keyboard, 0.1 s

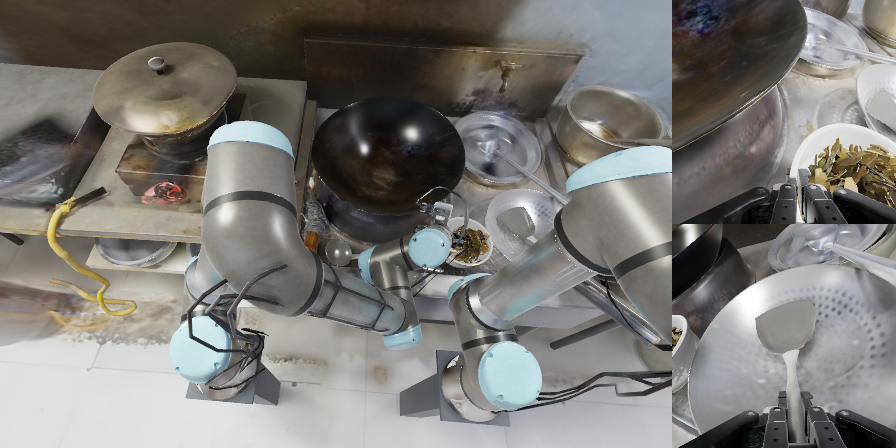R 623 863 417, -45 71 54, 89 35 28, 16. L 313 846 477, 38 75 54, 91 -19 -38, 5. Camera 888, 2 86 51, 100 -2 0

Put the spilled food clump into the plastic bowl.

R> x16 L> d1 f5 w1 x5
